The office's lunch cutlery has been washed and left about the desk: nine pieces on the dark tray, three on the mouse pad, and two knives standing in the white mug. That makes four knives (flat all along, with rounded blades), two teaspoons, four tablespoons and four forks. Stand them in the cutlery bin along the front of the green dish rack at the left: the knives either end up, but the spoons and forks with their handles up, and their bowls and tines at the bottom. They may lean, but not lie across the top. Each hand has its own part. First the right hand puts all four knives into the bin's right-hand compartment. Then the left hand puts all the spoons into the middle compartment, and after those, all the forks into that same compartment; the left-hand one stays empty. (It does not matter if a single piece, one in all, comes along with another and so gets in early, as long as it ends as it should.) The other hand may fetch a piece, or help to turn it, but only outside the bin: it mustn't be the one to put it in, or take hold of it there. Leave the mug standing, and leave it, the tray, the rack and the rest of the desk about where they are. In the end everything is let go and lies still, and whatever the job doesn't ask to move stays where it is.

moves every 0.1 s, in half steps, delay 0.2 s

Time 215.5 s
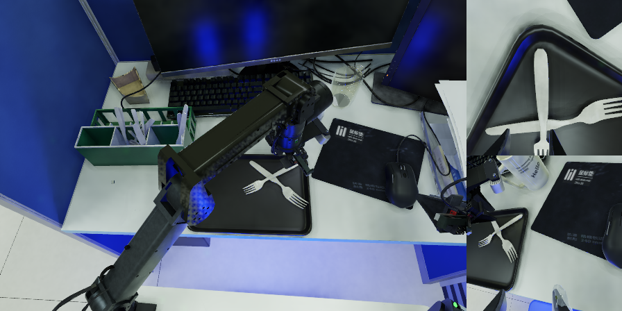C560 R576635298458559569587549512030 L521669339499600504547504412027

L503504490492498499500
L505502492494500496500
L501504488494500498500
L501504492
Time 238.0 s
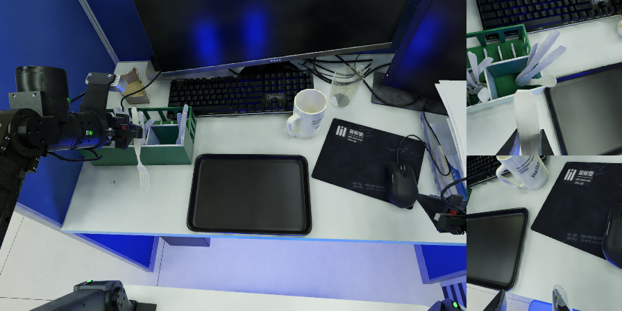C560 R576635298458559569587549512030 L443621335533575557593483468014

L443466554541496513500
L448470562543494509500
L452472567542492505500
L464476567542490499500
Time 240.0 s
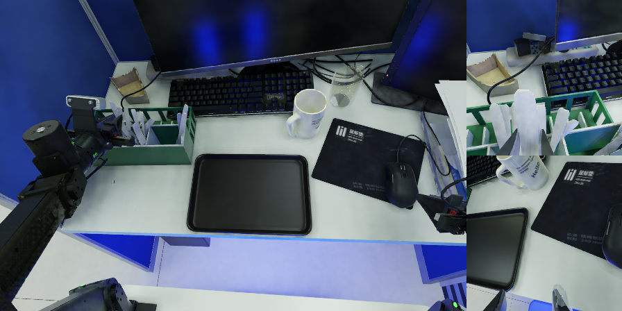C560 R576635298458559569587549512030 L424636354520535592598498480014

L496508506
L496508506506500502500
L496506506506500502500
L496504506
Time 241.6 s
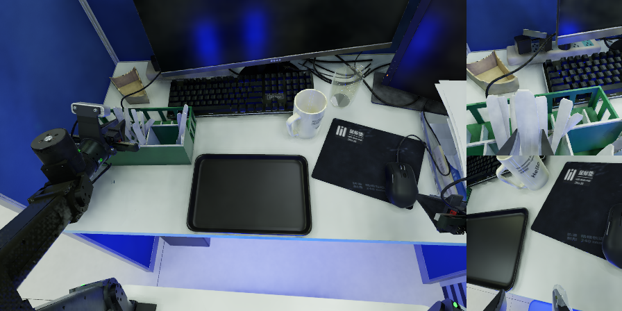C560 R576635298458559569587549512030 L424640354519533593598500480014

L500498500500500500516
L500498500500500500516
L500496494500500500511
L499494488
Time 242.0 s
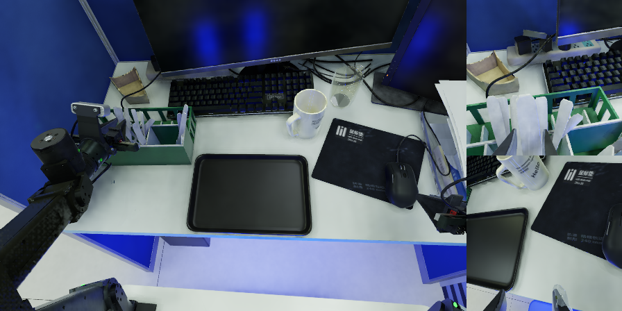C560 R576635298458559569587549512030 L424640354519532593598500480023

L496486476
L496484466
L497478458
L499478452494502498500
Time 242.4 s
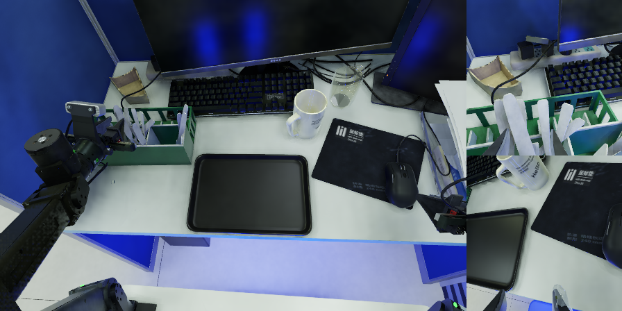C560 R576635298458559569587549512030 L423636352519530593598501480029

L499482450494504498500
L501488456494502498500
L501494462494502498500
L502500476
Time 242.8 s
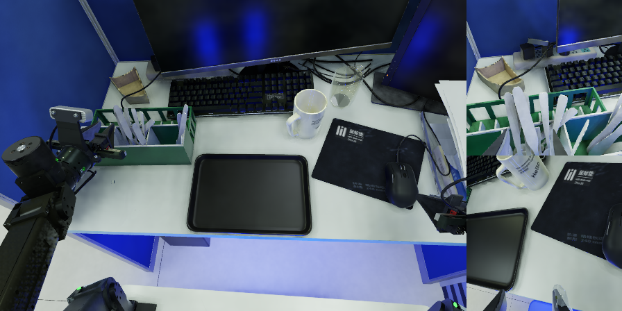C560 R576635298458559569587549512030 L422630344519531593598501480029

L503504480
L503502480
L503502478
L503506480
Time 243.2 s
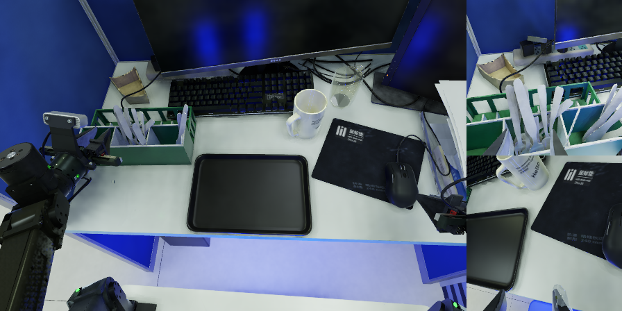C560 R576635298458559569587549512030 L422629340519531593598501480029

L505508482
L505508482
L503508480
L503510486
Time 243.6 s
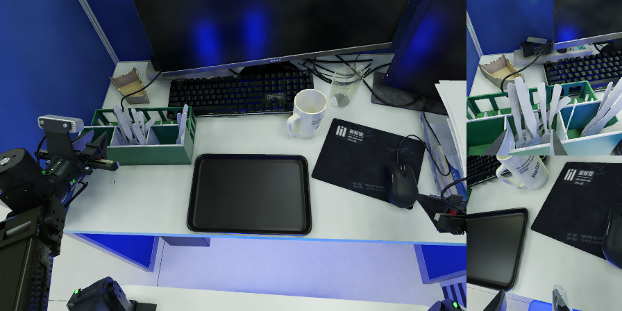C560 R576635298458559569587549512030 L422627337519531593598501480029

L503512492
L504512496
L504510496
L504510496
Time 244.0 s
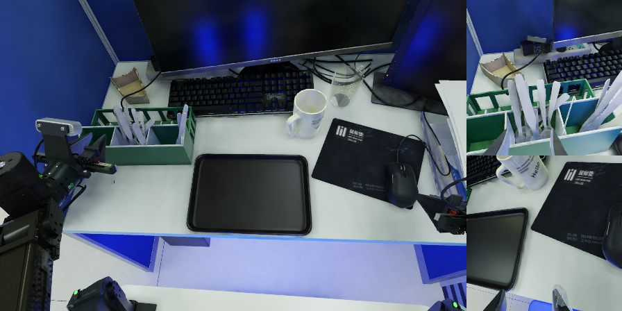C560 R576635298458559569587549512030 L421627335519531593598501480029

L504510496
L504508498
L502504498
hold
hold
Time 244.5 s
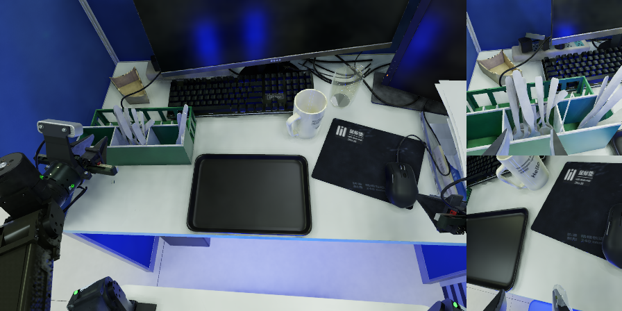C560 R576635298458559569587549512030 L422628334519532593598500480029

hold
hold
hold
hold
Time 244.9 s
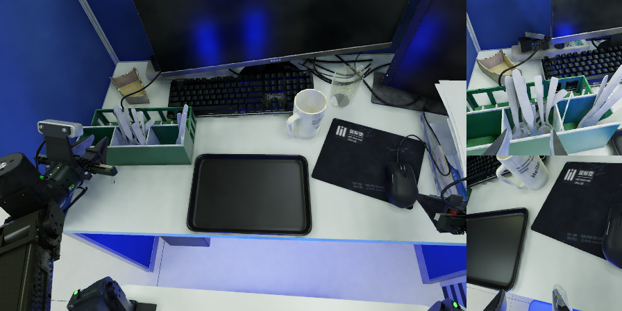C560 R576635298458559569587549512030 L422628334520533592598500479029

hold
hold
hold
hold
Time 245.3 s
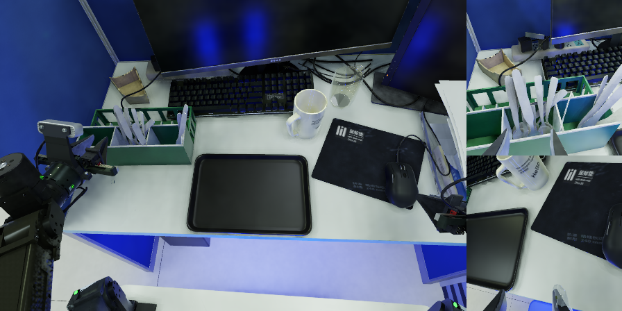C560 R576635298458559569587549512030 L422628334520533592598500479029

hold
hold
hold
hold
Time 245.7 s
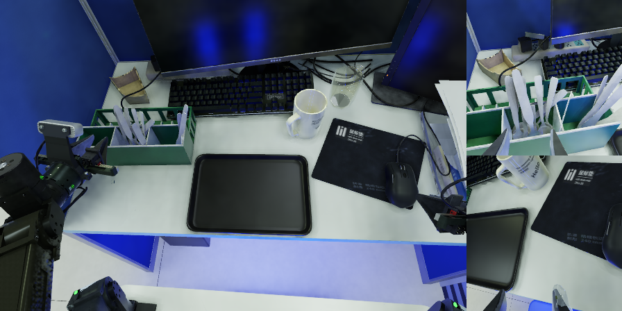C560 R576635298458559569587549512030 L422628334520533592598500479029

done
